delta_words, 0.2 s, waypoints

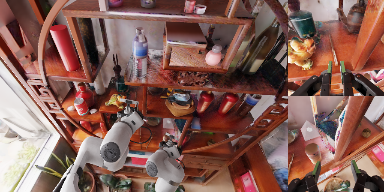R 214 913 438, 50 59 63, 84 -14 -53, 73. L -46 620 496, 16 44 88, 98 0 -18, 22. Camera 1099, 1 72 70, 100 -2 0

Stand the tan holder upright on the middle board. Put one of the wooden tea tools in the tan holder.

R left 39 down 50 away 34 tipaway 11 cw 3 tipright 2 open 1 L right 3 up 3 away 4 ccw 1 tipright 1 open 1
